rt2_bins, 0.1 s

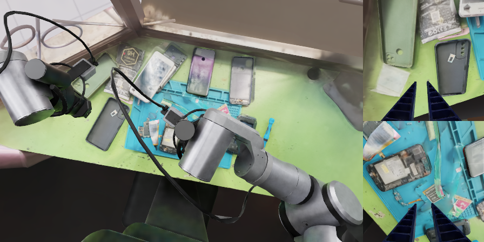R 262 1 61, 2 8 -100, 96 -30 0, 29. L 241 354 74, 0 0 -100, -34 -94 0, 21. Camera 283 59 758, -1 0 -100, 30 -95 0

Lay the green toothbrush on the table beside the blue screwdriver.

0 140 140 128 123 130 128 183 128 128 128 128 128 128 200
